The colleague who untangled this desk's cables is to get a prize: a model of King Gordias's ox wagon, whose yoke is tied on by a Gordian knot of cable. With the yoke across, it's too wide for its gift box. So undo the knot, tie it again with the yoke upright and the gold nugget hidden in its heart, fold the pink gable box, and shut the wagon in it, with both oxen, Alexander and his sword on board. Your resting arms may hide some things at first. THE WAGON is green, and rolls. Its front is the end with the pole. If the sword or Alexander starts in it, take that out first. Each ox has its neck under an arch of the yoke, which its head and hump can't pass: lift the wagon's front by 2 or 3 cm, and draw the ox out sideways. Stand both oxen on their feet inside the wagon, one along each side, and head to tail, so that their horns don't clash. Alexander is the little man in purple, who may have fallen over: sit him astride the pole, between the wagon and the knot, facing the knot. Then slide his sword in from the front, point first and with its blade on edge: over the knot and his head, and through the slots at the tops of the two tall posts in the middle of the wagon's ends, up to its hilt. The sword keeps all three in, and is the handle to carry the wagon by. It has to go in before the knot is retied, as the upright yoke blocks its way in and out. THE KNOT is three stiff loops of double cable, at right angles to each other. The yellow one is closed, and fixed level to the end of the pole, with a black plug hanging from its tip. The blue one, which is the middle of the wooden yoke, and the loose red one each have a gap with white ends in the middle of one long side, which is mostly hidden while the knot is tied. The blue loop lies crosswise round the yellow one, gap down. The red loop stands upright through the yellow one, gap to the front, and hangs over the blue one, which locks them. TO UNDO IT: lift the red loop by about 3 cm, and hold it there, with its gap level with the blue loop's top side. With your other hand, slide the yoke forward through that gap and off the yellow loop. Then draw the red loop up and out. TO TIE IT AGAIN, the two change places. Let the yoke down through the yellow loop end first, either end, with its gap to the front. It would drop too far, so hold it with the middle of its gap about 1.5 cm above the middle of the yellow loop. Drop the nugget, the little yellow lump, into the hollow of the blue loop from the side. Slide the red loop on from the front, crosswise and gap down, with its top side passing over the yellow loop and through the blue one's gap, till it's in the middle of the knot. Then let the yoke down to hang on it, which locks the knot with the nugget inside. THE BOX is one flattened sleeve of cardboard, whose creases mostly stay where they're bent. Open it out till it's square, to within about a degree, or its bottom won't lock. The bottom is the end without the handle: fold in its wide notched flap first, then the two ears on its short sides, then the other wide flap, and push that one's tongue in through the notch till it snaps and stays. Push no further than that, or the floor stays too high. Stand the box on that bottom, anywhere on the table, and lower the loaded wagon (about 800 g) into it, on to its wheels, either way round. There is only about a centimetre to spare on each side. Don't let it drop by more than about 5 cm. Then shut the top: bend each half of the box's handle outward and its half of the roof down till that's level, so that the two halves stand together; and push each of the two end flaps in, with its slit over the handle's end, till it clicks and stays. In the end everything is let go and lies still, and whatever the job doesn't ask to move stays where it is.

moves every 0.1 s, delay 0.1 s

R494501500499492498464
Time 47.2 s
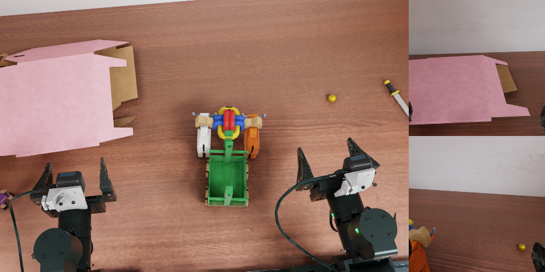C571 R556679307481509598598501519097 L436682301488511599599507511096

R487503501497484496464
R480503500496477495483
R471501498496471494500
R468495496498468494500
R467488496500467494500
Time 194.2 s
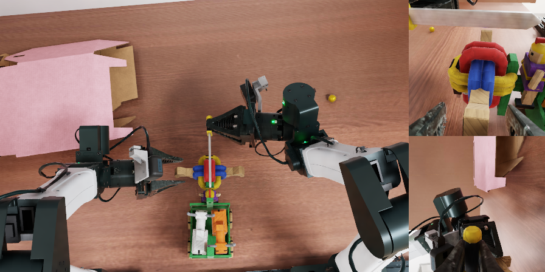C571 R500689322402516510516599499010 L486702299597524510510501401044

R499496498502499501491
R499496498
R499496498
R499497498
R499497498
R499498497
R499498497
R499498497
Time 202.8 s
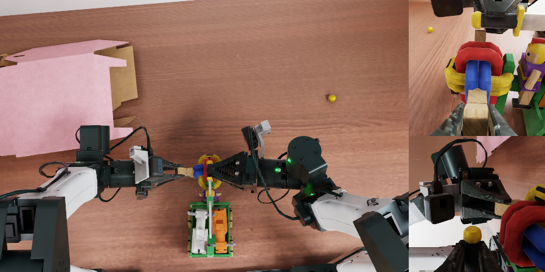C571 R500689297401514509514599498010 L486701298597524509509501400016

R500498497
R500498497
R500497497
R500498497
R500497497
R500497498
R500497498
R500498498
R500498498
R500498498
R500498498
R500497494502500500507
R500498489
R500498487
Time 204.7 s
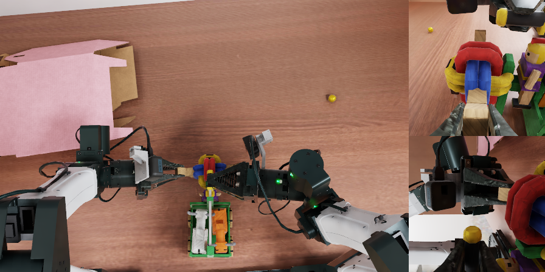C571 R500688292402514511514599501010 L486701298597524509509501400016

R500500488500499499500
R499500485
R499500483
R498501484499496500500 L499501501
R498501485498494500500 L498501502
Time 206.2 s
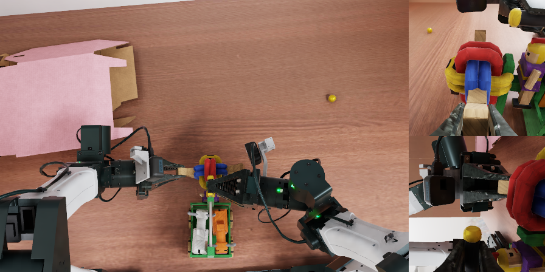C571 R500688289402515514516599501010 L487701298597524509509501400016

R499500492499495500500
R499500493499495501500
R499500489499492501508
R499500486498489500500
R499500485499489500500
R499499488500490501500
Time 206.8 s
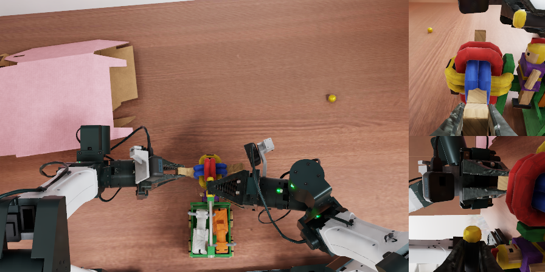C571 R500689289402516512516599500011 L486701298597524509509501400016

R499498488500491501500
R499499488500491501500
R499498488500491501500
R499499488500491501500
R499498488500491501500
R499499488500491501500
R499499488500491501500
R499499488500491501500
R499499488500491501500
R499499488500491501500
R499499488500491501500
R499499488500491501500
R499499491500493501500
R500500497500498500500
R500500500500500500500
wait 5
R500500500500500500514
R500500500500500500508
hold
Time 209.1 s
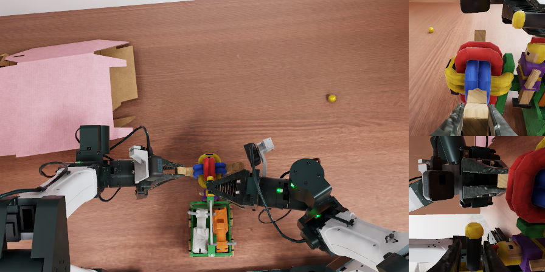C571 R500688288402516512516599500019 L486701299597524510510501400016

L502500498
L502500498
L502500498
L502500498
R511498500 L502500498
R521495499 L502500498
R528491497 L502500498499501500535
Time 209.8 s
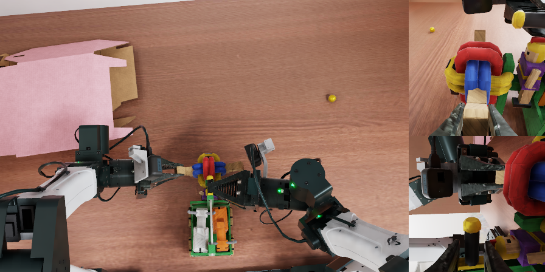C571 R502689288402517512517599498019 L486701299597524510510501400016

R529489495503498501500 L502500498500501500535
R514489508501500497532 L493494497500501499524
R499487521499502492532 L485486495500502497500
R491482531502504492514 L483482499506502496500
R489475540506507489500 L487483503506500496500
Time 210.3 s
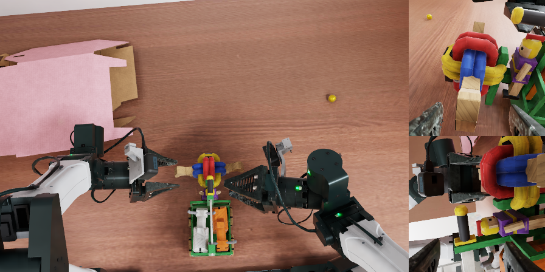C571 R509688290404525513523597488050 L482701297596528509512490401049

R489480541502508484500 L491486502499497495500
R490479539503508480500 L494488501489493495520
R492476537506508479500 L496489501483491494520
R495480530507506478500 L498488499478490494510
R496484526506505477500 L499490497474489493500
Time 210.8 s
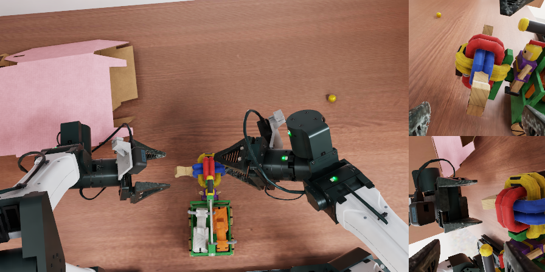C571 R506683300414549516545586478050 L478698299595529513519482403068

R494492522507504476500 L499492494472489493500
R492497520508503475500 L500493493470489493500
R492502517508502475500 L500494494471489493500
R493503517508501475500 L500494494471489493500
R495502515509501475500 L500495494471489493500
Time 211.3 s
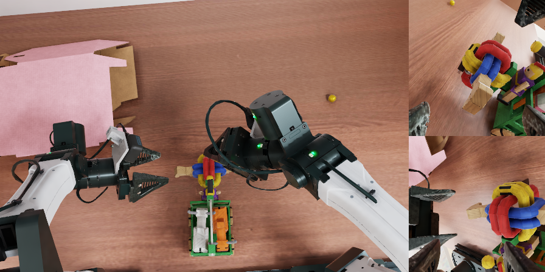C571 R502684302437576514573564478050 L476696299593533518533451420069

R496500514510500475500 L501495493472489493500
R497497513511499475500 L501495493472489493500
R497496513512498475500 L501495493472488493500
R498494512512497476500 L500495494472488493500
R499493512513497476500 L501495493471489493500
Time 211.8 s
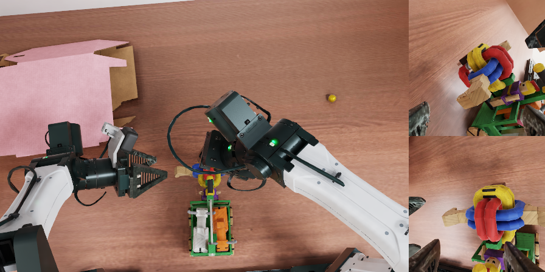C571 R501686301462591514590540485050 L475695299591537521541429443069

R499491512514496477500 L501496494471489493500
R498489512515495477500 L501495495472489494500
R498490511515494478500 L500493496474489494500
R498491511515493478500 L500491497474489494500
R499503512513496484500 L500490499475489494500
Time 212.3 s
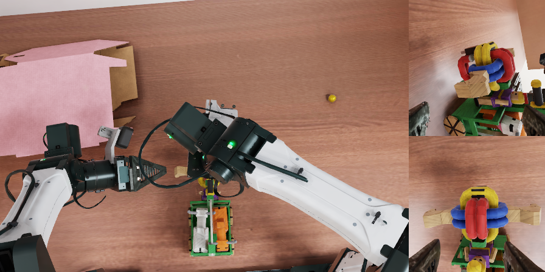C571 R501685300490597521599511497050 L474695298588542521546414477069

R499513513511498490500 L500489501477489494500
R501512511508500494500 L500489501484492495500
R504511506505500494500 L500490500483492495500
R503507505503500495500 L500489500481491495500
R501505504503500496500 L500489500478490495500
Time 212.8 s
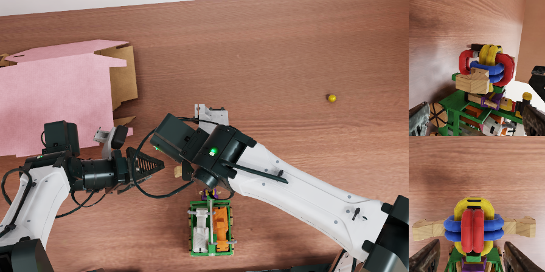C571 R500688302498596529600502500050 L473694299586547519545412511069

R501504504502500497500 L500489501477489495500
R501504504502500497500 L500490501477489495500
R501504504502500497500 L500491501476489495500
R501504504502500497500 L500491500476489494500
R501504504502500497500 L500492501475489494500
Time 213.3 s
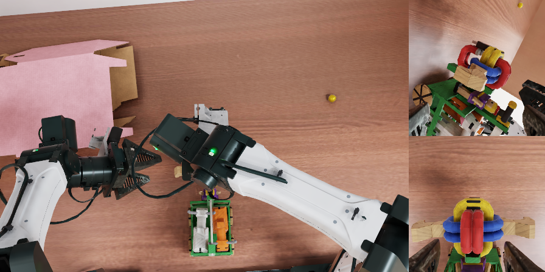C571 R501688302498596529600502500050 L472692299584551517540419543069

R501504504502500497500 L500494500475489494500
R500503503502500498500 L500495501475489495500
R500501502 L501495501474488495500
L501495501474488495500
L501494500474488495500
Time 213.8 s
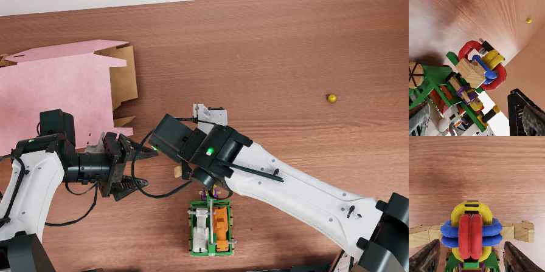C571 R501689303500595531600500500050 L471691300583554512530437572069

L501495500474488495500
L502495501474488495500
L502495501474488495500
L502495500474488494500
L503495500474488494500
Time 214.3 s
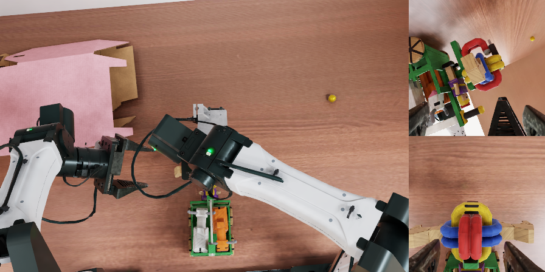C571 R501689303501595531600499500050 L470691300582556507519461590069

L504496501474488495500
L504496501474488495500
L508499500479490495500
L511501500484493495500
L513501500488495496500
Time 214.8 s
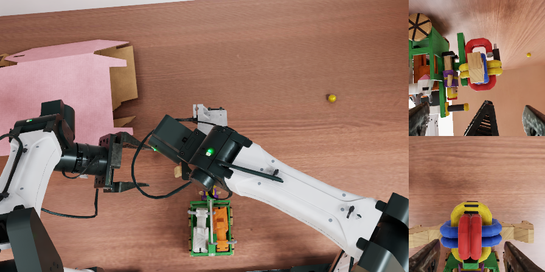C571 R501689303501595531600499500050 L470691301583556503505488599069

L515502499490497496500
L515502497491497495500
L515503496491497495500
L514504494491498495500
L512502492492499495500
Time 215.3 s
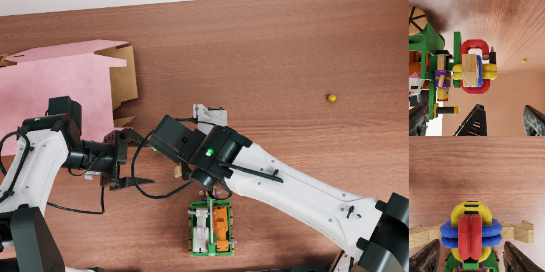C571 R501689303501595531600499500050 L473692303582557502500496600069

L510502492494499495500
L509501493495500495500
L509501492496500495500
L509500493496501495500
L509500492496501495500
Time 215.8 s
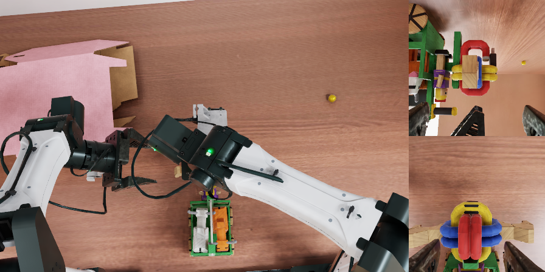C571 R501689303501595531600499500050 L473693303582557502498498600069

L509500493497501495500
L509500493497501495500
L509500493496501495500
L509500492496501495500
L509500493497501495500
L509500493497501495500
L509500493497501495500
R499507499 L519505490498499494474
R498512499 L527509487499497493474
R499514498 L530507482496496492488
R500516498 L526503484493496493500
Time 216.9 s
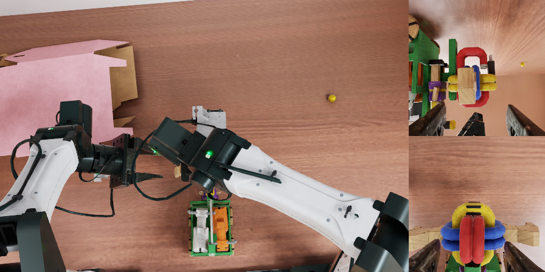C571 R500691303500595531600500501050 L476697303582557506498493600044

R500517498500500499500 L522503488492497494500
R500516497 L519504489492498495500
R500510498 L515502488493499495500
R500505499 L513501489494500495500
R500502501 L512501491496500496500
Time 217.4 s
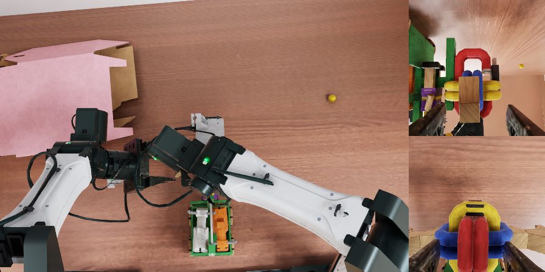C571 R500696302500595531600499502050 L482699303582556508493496600044

L513502492497501496500
L513504492496501496500
R501502500 L512503491496501496500
L510504490495501496500
L507504490494501497500
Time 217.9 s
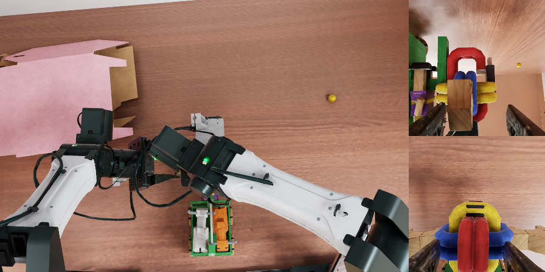C571 R500697302500595531600499502050 L484700304582556510492494599044

L507503490494501497500
L507503490495502497500
L507503490495502497500
L507502490496502496500
L507502490496502496500
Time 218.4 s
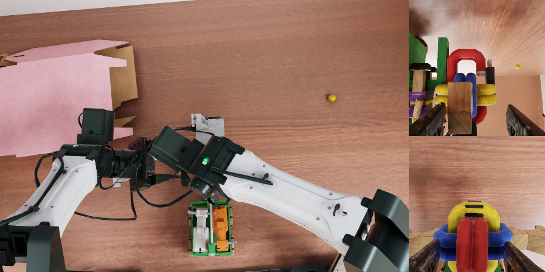C571 R500697302501595531600499502050 L484701304582556510491496599044

L507502490496502496500
L507502490496503496500
L507502489496503496500
L507502489497503496500
L507501490497503496500
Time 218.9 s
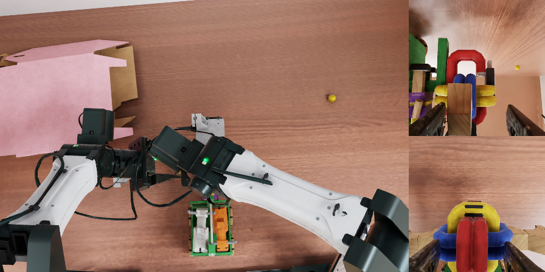C571 R500697302501595531600499501050 L484701304582556510490496599044

L507501490497503496500
L507501490497503496500
L507501490497503496500
L507501490497503496500
L506501490497502496500
L505500492498502497500
L503499495
L503498497
